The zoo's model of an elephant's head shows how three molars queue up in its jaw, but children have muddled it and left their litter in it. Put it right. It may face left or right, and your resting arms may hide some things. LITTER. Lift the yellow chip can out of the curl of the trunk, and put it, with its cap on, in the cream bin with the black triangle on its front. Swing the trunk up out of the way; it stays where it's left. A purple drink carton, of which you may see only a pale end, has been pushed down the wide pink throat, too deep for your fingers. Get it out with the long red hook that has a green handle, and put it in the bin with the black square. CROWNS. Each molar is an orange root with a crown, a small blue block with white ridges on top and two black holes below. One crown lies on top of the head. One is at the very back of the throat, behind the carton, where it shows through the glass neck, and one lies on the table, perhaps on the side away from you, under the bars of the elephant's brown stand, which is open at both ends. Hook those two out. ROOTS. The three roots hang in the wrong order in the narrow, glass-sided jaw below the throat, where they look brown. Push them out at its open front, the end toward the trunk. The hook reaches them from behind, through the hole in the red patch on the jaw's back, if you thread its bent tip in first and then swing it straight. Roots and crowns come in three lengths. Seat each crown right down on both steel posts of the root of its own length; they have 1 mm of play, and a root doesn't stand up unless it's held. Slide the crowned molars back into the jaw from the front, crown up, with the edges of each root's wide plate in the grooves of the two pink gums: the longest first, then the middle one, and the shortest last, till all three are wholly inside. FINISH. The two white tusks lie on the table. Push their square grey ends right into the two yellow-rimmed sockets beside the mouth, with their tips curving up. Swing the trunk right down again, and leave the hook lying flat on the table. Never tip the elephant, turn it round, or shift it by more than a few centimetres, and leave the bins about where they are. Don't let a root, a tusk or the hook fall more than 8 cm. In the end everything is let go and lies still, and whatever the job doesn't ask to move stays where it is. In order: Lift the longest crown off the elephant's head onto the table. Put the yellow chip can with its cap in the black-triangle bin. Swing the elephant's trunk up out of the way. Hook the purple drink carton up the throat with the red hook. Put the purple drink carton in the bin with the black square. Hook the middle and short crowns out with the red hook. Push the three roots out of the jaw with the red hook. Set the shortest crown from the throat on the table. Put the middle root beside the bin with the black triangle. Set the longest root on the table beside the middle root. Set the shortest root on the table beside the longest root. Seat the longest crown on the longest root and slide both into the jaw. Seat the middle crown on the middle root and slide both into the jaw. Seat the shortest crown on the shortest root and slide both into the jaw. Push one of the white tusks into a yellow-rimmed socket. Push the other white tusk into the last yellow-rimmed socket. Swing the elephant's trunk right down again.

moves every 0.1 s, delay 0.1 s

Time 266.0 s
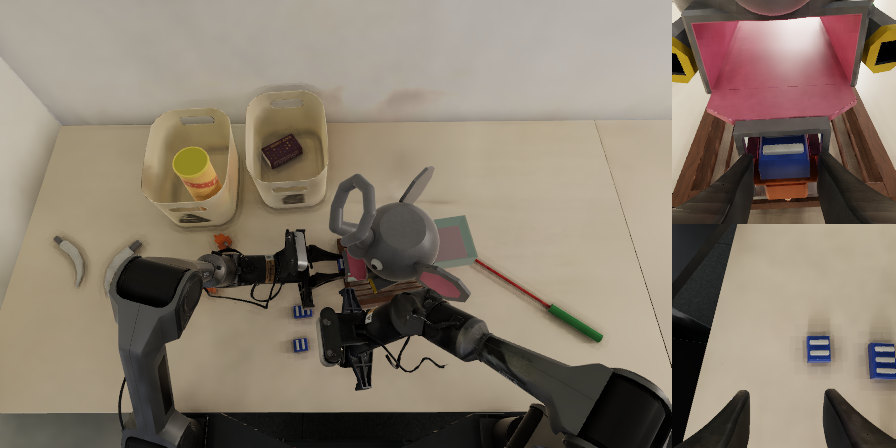C565 R495696280444582489484502599038 L502712322592536518516509402035

L502500502501500500508
L501499503
L502499503
L502499503
L489501500502499501509
L477503498503498502509
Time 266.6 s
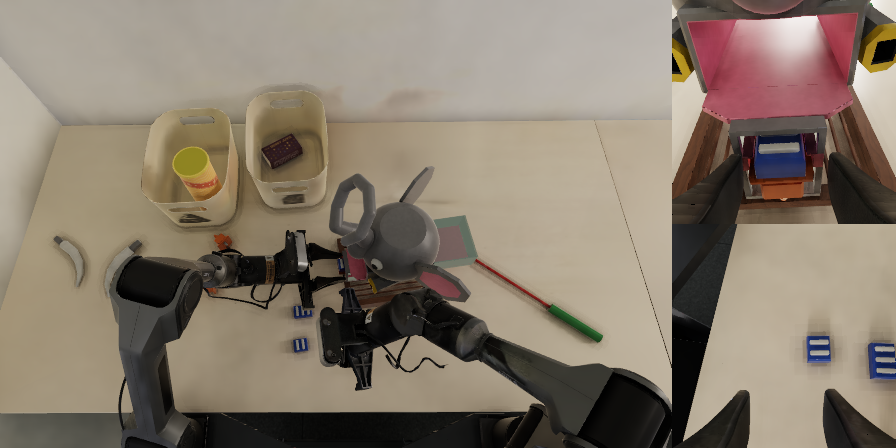C565 R495696280444582489484502599038 L502712322592536518516509402047

L477506498508495508500
L480508497513493513500
L483508498516492518500
L483510499516492520500
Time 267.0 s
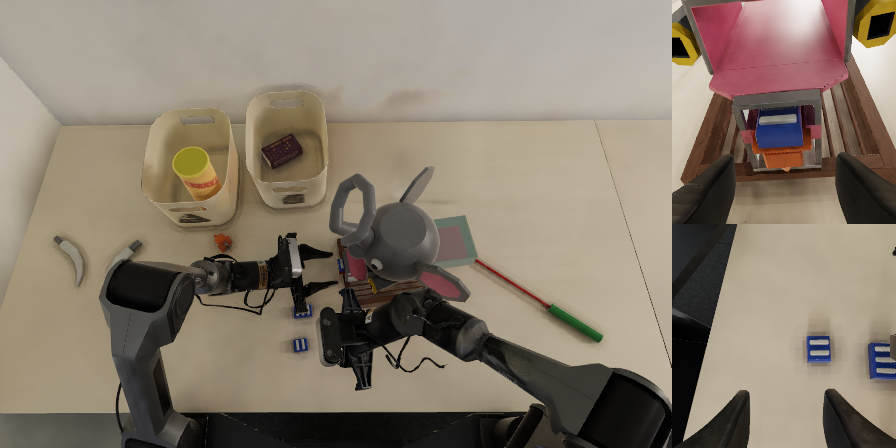C565 R495696280444582489484502599038 L498713322588540526519519404053

L479510499515492521500
L476510499514492522500
L473508498513493523500
L470507497512494524500
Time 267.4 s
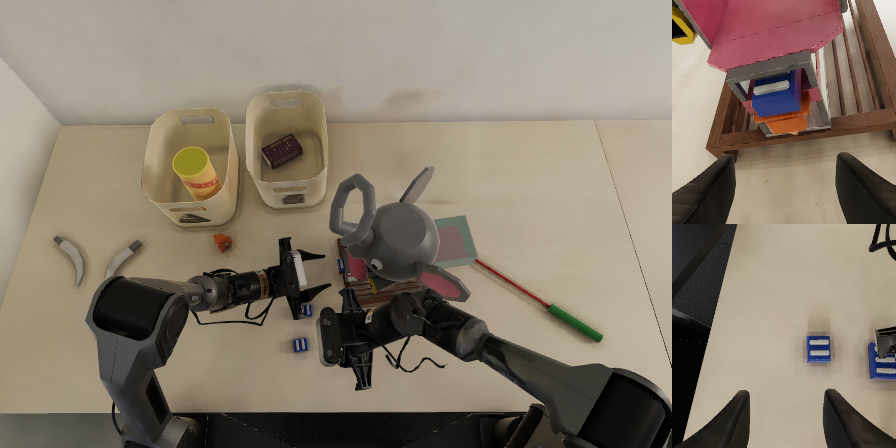C565 R495696280444582489484502599038 L493716322576552540520539410053

L467505496511494524500
L465504495511495524500
L462502495509495525500
L460501494508496526500
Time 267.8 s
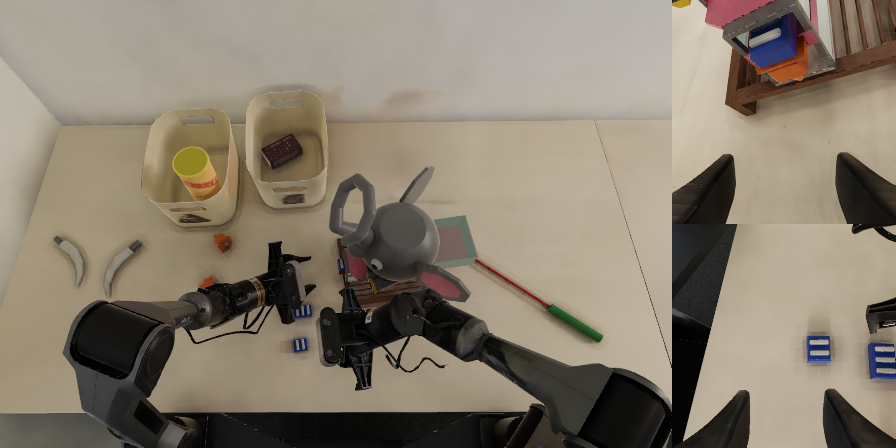C565 R495696280444582489484502599038 L485716321559562552513556418053

L458499492506496526500
L457498490505497527500
L456495489502499527500
L457494488500500527500
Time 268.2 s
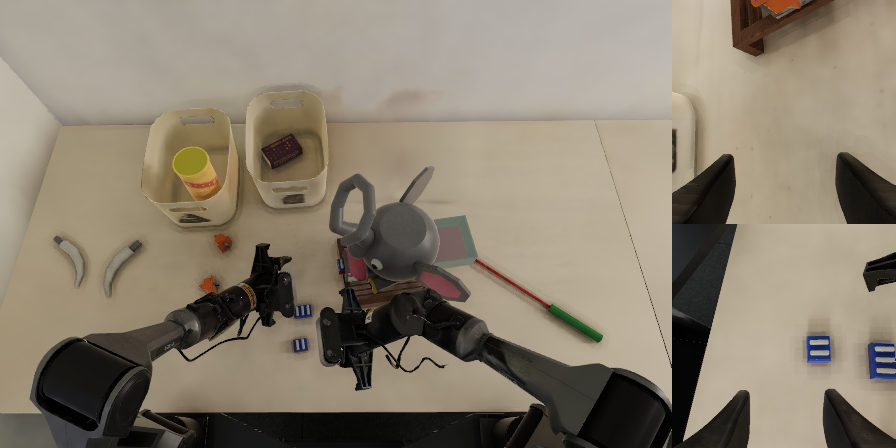C565 R495696280444582489484502599038 L473714320539570560500565424053

R497507509501500497511 L460491489496503526500
R494515518501501495511 L464488491494505526500
R491520525501501493505 L470484499491508524500
R489521529501501493500 L474484503489511522500
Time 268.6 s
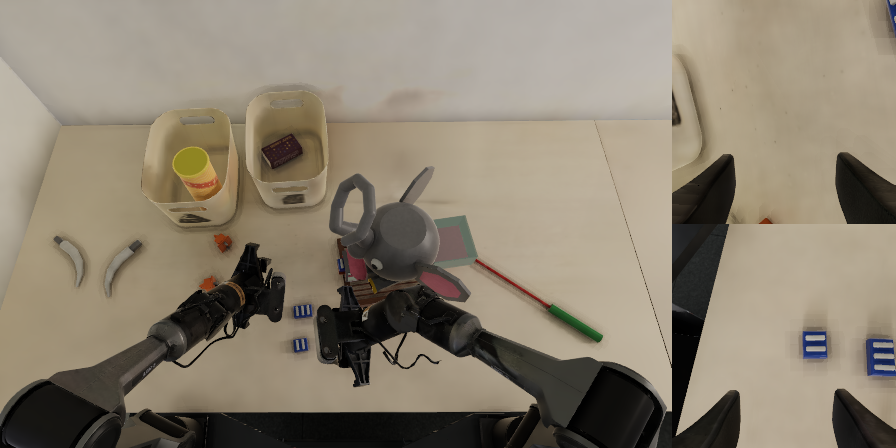C565 R495699282447584489484503599048 L462710318520579557479561424053

R489521529502501493500 L475488510487512520500
R489521530502501493500 L474491515486511520500
R489521530502501492500 L471501520485510521500
R490521530502501492500 L468508522483509521500
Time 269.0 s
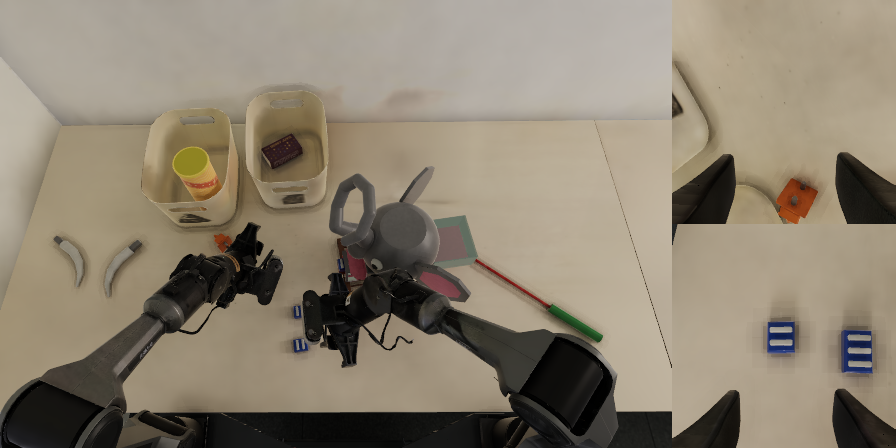C565 R491706291455589491485503599048 L457704324510588547457546422053

R491520527501501493500 L463515522483508521500
R492518524501501494500 L462517520484507519500
R494515519500501495500 L466516515486505516500
R495512516500500495500 L469515510488504513500
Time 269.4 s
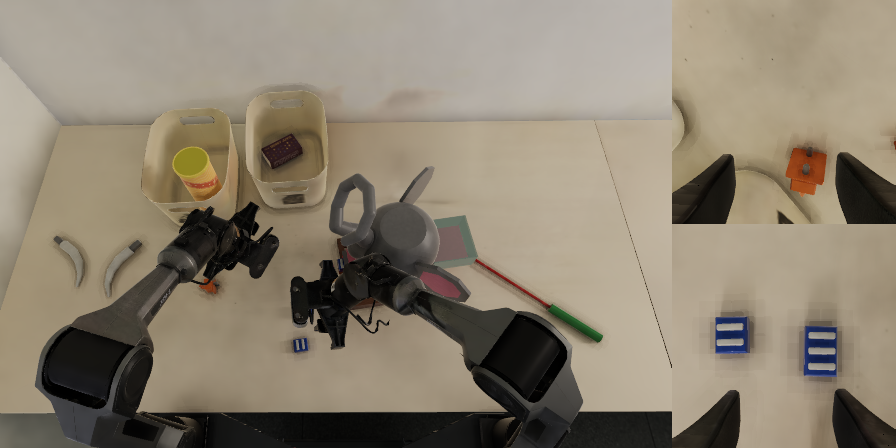C565 R488713299461592493486502599048 L449708334496594533444525421053

R496509513500500496500 L472514506490502511500
R497507511 L475513503492502510500
R497506509500500498500 L477511501492501509500
R497505508 L479509500493501508500
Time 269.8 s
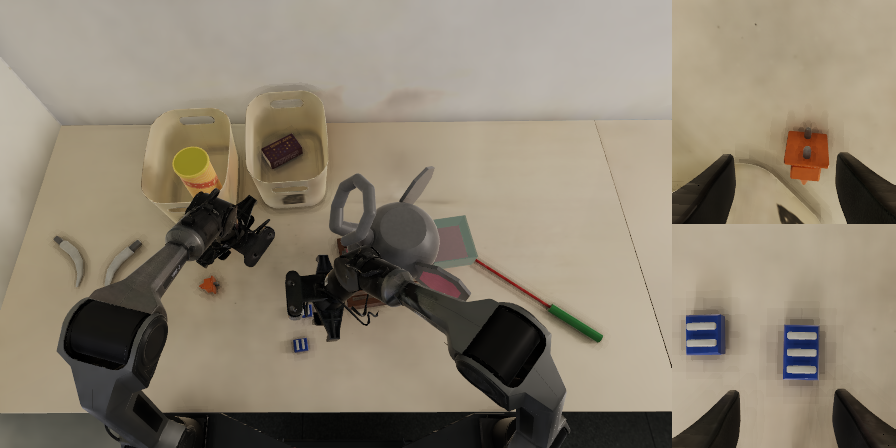C565 R487716303465593493486503599048 L444712338489596526440515421053

R498505507501500498500 L480507500494501507500
R498504507 L481506499494501506500
R498504507 L481506499494500506500
R497504506500500499500 L481506498494500506500
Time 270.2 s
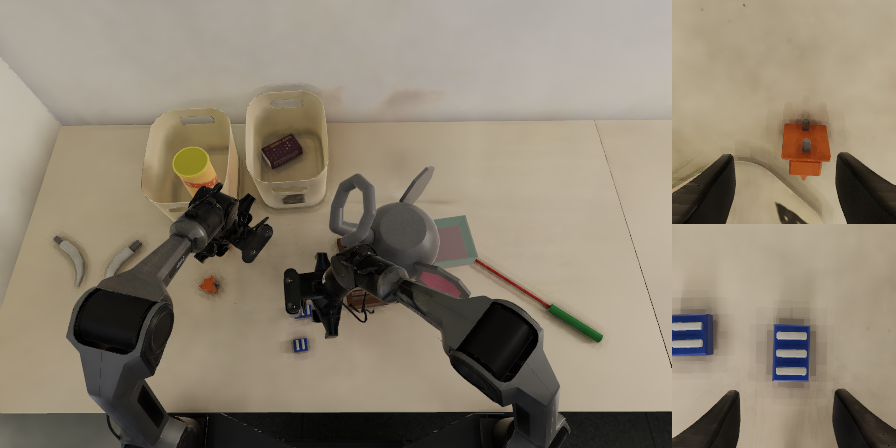C565 R487717304467594493486502599048 L441714340485596523439510422053

R497503505 L482505497495500506500
R498502504 L484504496495500505500
R499501503 L486502495496500504500
R499501503 L487501494496500503500
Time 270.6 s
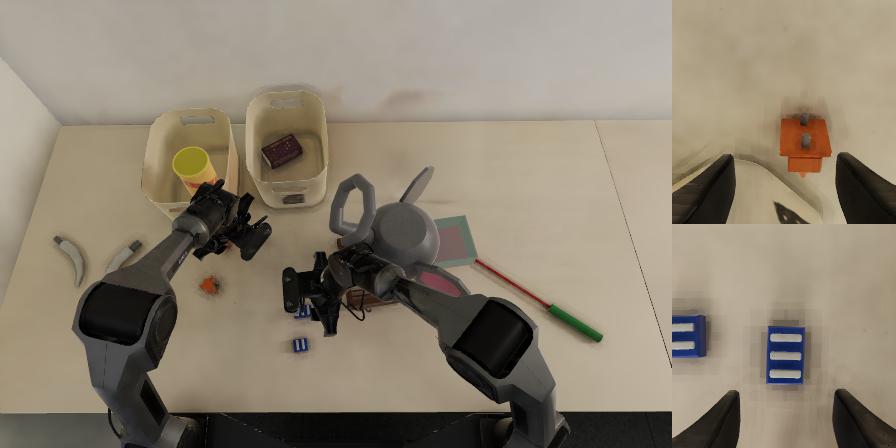C565 R486718305467594493486502599048 L440715341483596522438507422053

R499501503 L487501494496500503500
R499501503 L487501494496500503500
R500501502 L490501495497500503500
L494501497
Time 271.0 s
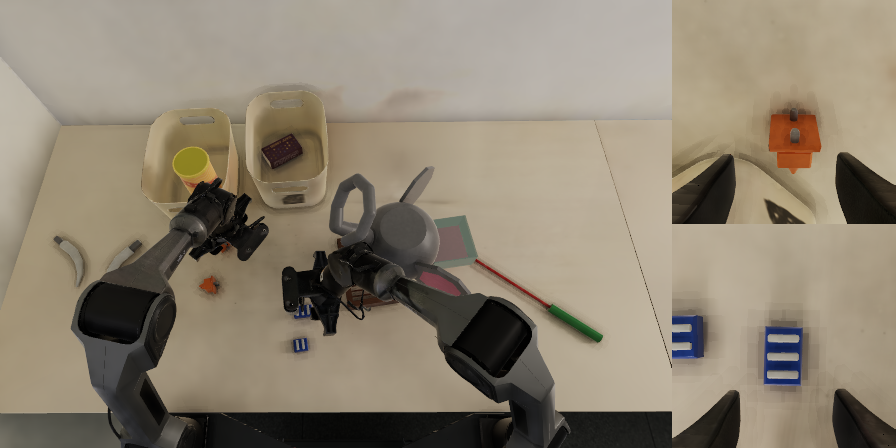C565 R486718306467594493486502599048 L438715340481596519438504421053

L497501498
hold
hold
hold
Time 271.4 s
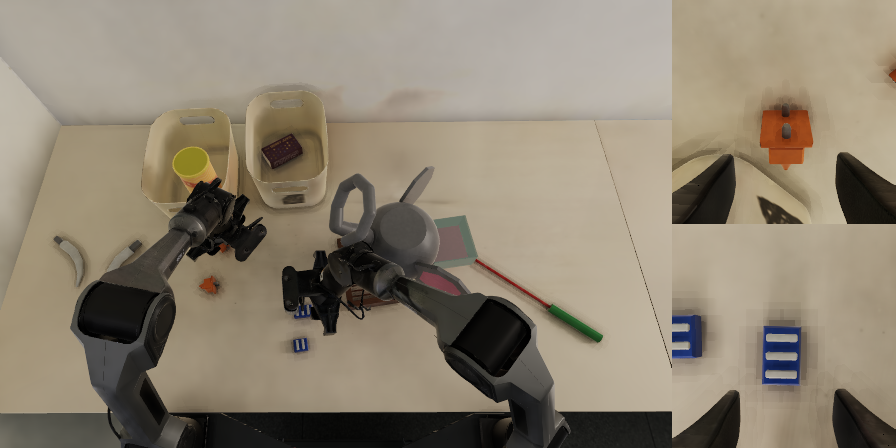C565 R486718306467594493486503599048 L437715340480596519438502421053

hold
R497506499500501500494 L500505500501500502500
R494512499500502500494 L499510500503500504500
R492515498 L499513501504500505500
R490514498501502500500 L501512502505500504500
R489511498 L503509504505501503500
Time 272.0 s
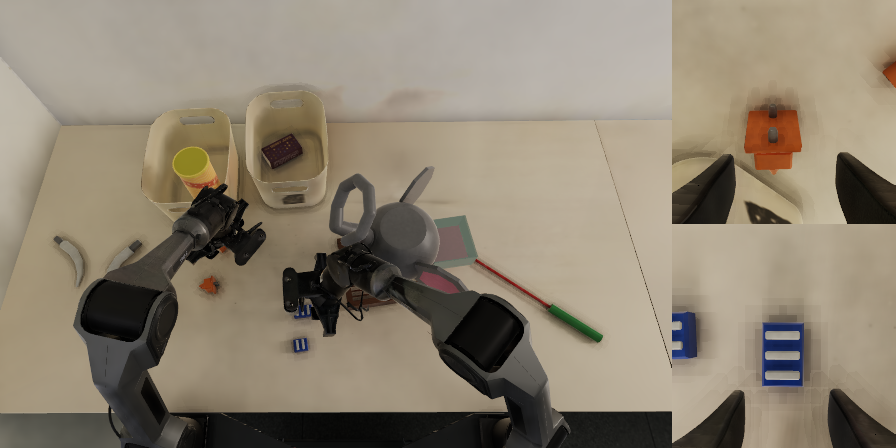C565 R486722305469595492488505599043 L434718339475595519438499421053

R491506499 L504506503503501501500
R492505500502501502500 L504505503503501501500
R492505500502502502500 L504506502503500501500
R491506499 L504507502503500501500
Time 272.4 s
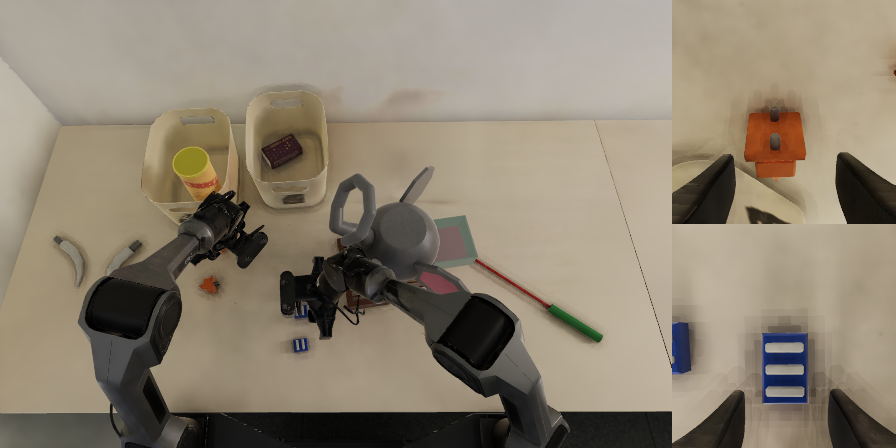C565 R485725305469595493489504599043 L434720339472593522438500422053

R491508498 L504508502503501501500
R492507497 L504506502503501501500
R493504498 L504504501
R494501499 L504502501
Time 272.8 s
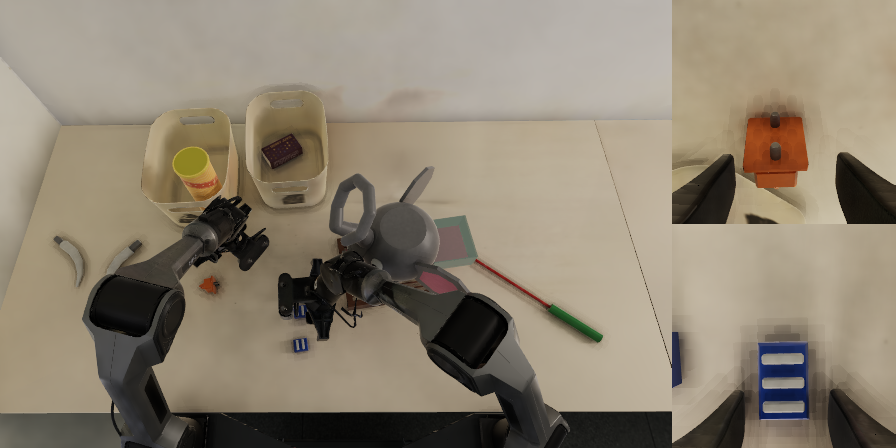C565 R484727305469595493490504599043 L434722340470592524438500422053

R495500499 L504501501
R495501499 L505501501
R495501499 L505501501
R496500498 L504501501
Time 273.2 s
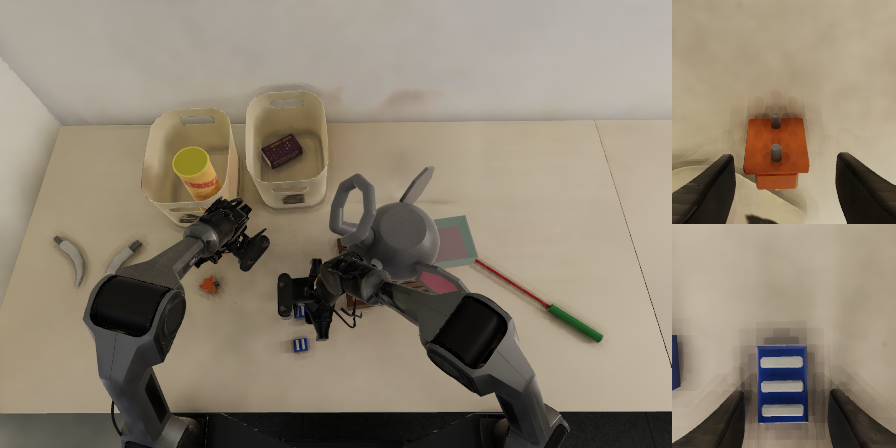C565 R483727305469595494490503599043 L434722340470592524437500422053

R498500498 L502501501
hold
hold
hold
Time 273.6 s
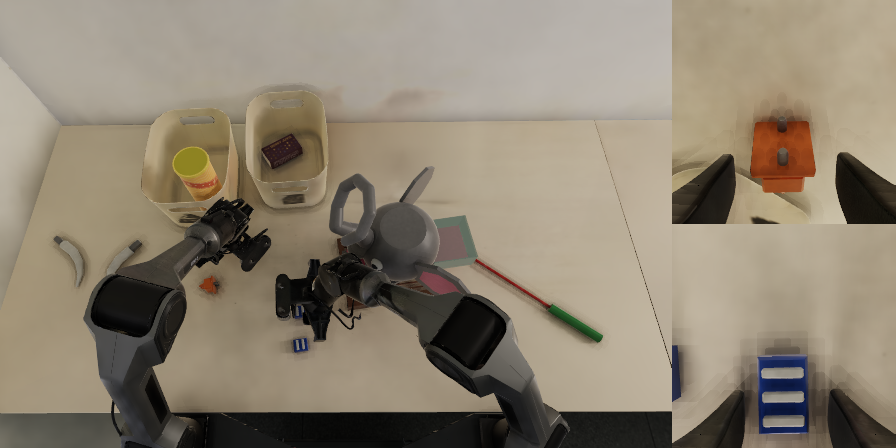C565 R482727305468594495491503600043 L435722340470592525437501422053

hold
R501501500500501500476 L500500500500500500473
R500500500500501500476 L500500500500500500473
R501500499499500500489 L500500500500500500486
R501501499499500500494 L500500499500500500494
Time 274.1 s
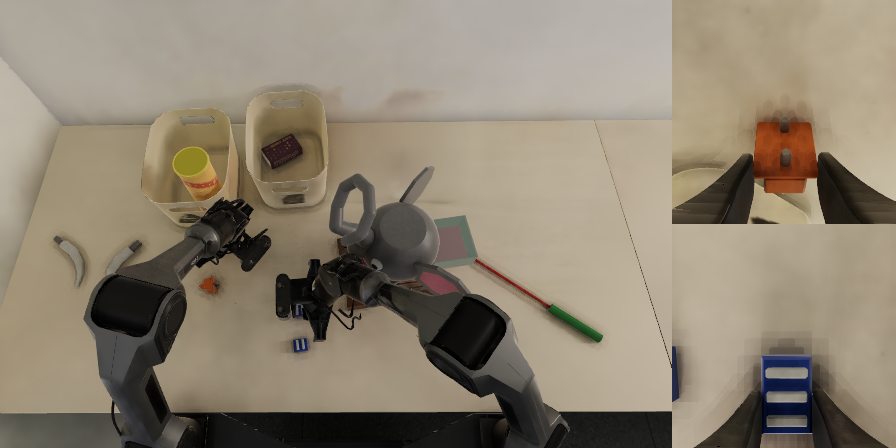C565 R482727305467594495491502600025 L435722340470592525437501422033

R501500499500500499494 L500500499500500500494
R501500499500499499494 L500500500500500500494
R505491492500499500504 L505485493502498498504
R508482484 L510469487505497497500
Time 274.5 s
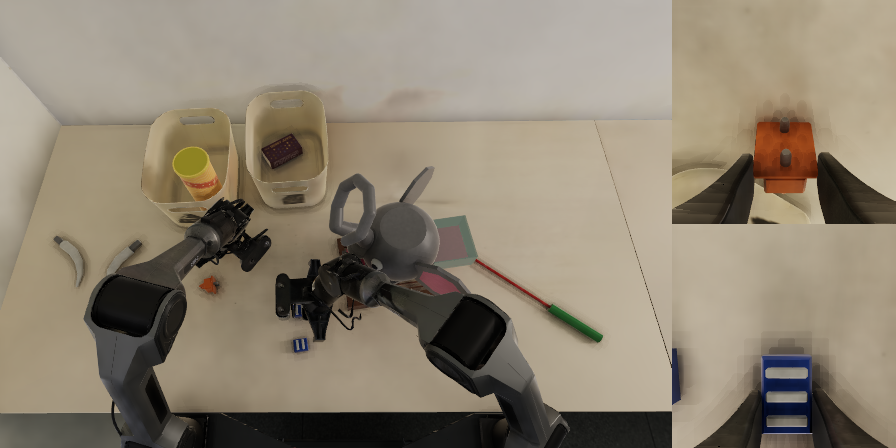C565 R482727305467594495492503600025 L435722340470592525437501422033

R515473479500498502500 L516472480509495493500
R519468478500498505500 L519480477512493490500
R519470481500498506500 L518491478511493490500
R520471481500497507500 L518495481512494488500
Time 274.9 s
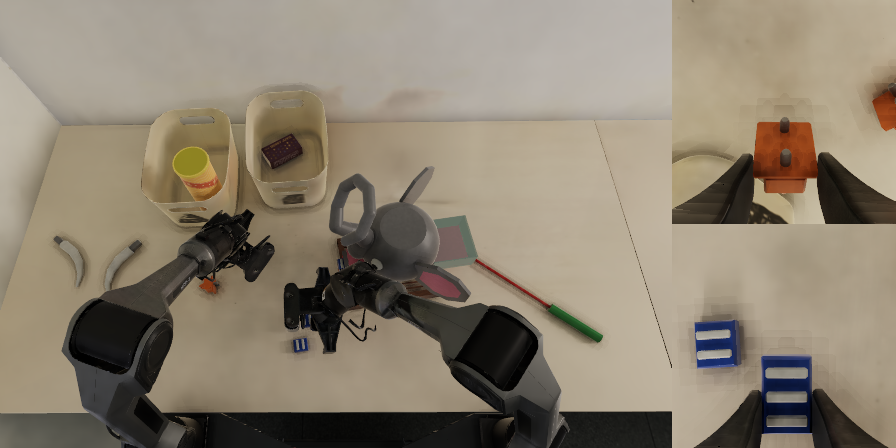C565 R487720297466594493490504599025 L439716333475592531442511420033

R522470483500498508500 L517495482513494487500
R520472485500498508500 L515495484512494488500
R521472484500498508500 L514495485511494487500
R522471483500498508500 L514496486511495485500
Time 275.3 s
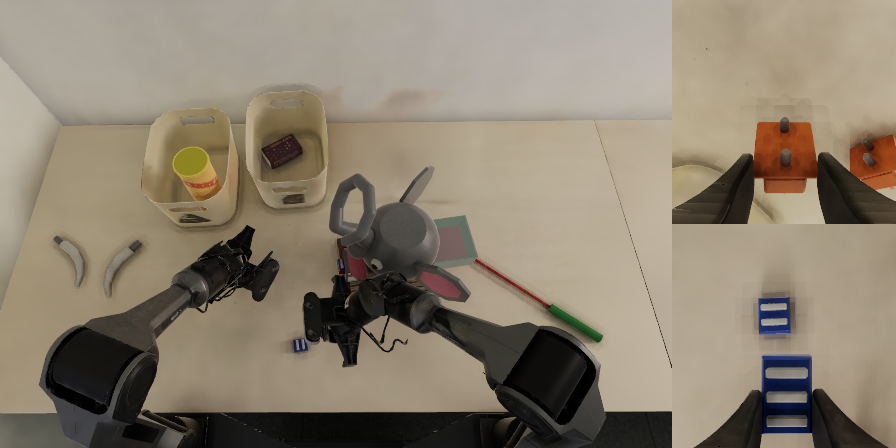C565 R495711290459591492487503599025 L444716325483590540450527418033

R521473484500498507500 L513496487510495486500
R513481489500498505500 L515497486509495483500
R506490495 L516497484509494480500
R502495499 L518498482508495477500
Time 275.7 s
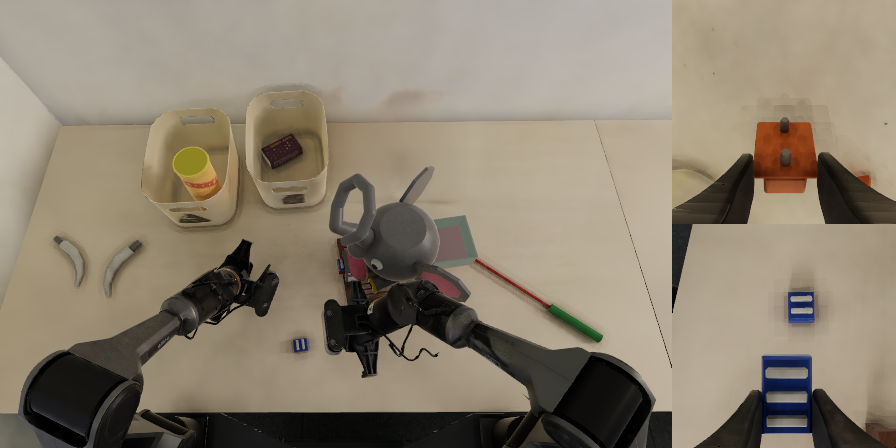C565 R500704286453588491485502599025 L448717319495588547460541418033

R501496501 L519497482507495476500
R501496501 L520496483505495475500
R501496501 L520496484503494474500
R500497500 L521495484500495474500
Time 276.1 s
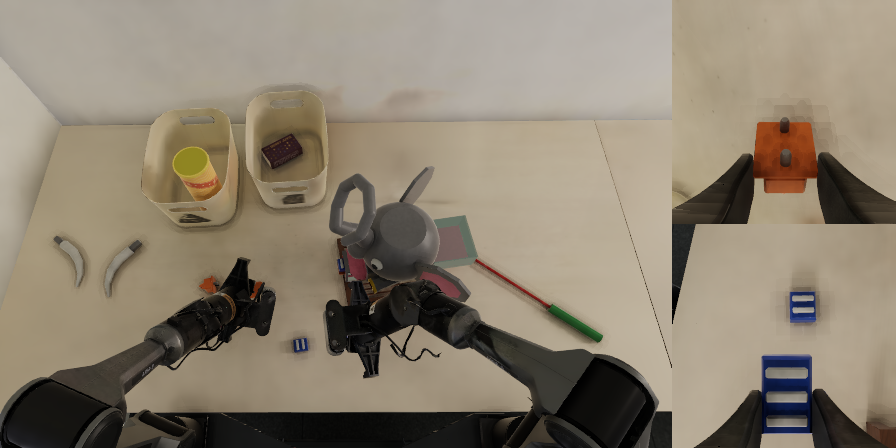C565 R501704286452588491485502599025 L455719311514585551476553419033

R499498500 L522494483498496474500
L523493481496498474500
L523493481495499475500
L523491481493498475500
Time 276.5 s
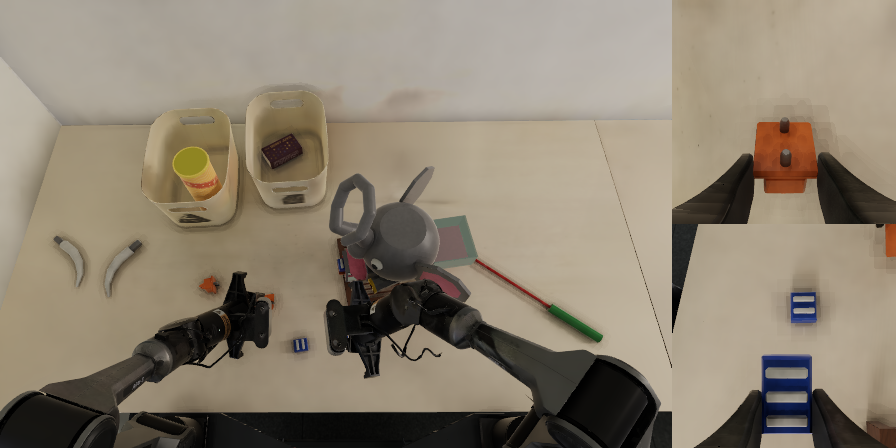C565 R501703286452587491485502599025 L461719304534580549494554416033

L523490481492499476500
L523489480490500477500
L522489480489500478500
L520489479487501479500
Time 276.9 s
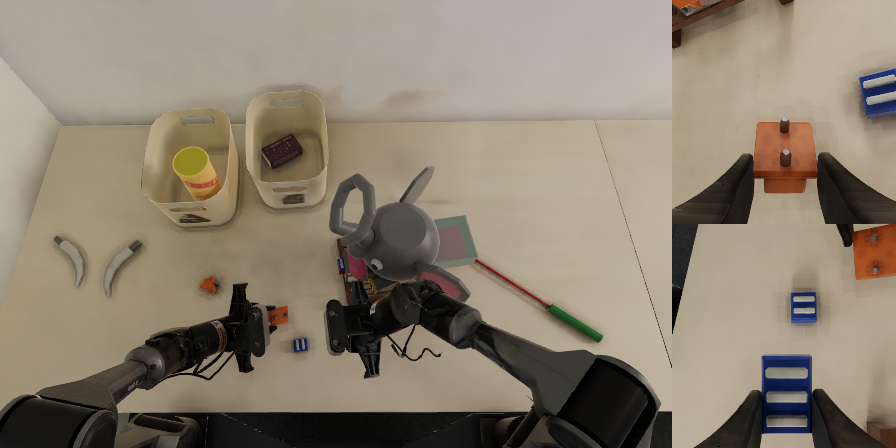C565 R501703286452587491485502599025 L468716297554574541507545411033

L519490478485501479500
L518488477484501480500
L518487477484502480500
L517486479484502481500
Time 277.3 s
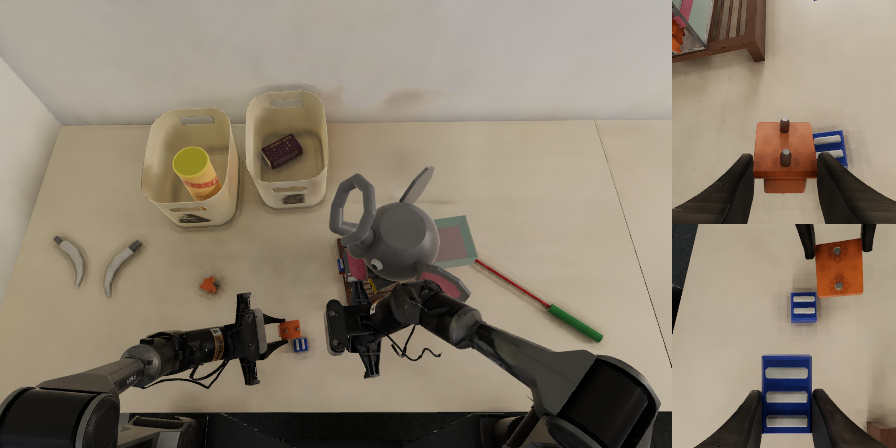C565 R501703286452587491485502599025 L474713289569566529514527405033

L515487482484502483500
L511490488488501487500
L511493494493501492500
L512495498497500495500
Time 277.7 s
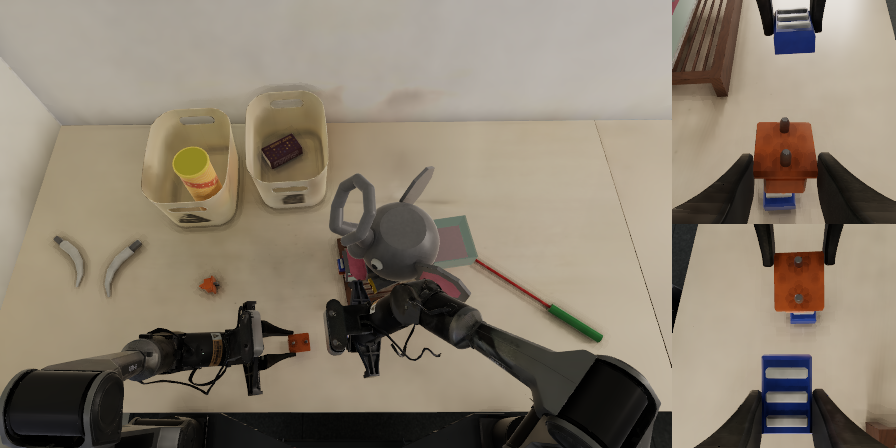C565 R501703286452587491485502599025 L479710283580558517515509402033

L512496501498499496500
L511496503499499497500
L511497503499499497500
L511497503499499497500
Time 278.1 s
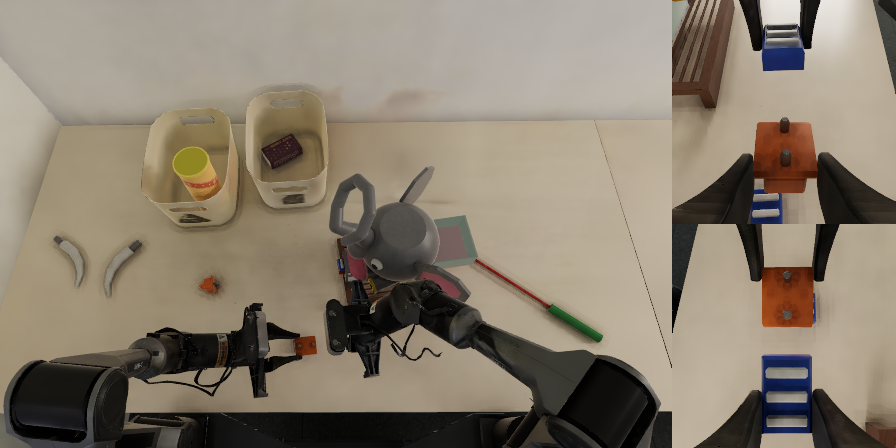C565 R501703286452587491485502599025 L482709282581556515514506401033

L510497504499498498500
L508497505
L504497506
L502498507
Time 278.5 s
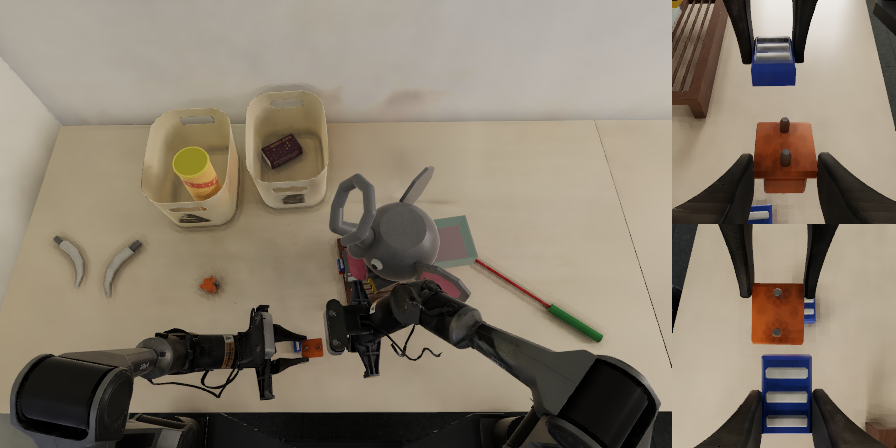C565 R501703286452587491485502599025 L485709281582555514514504401033

L501498507
L501498507
L501498507
L500498506
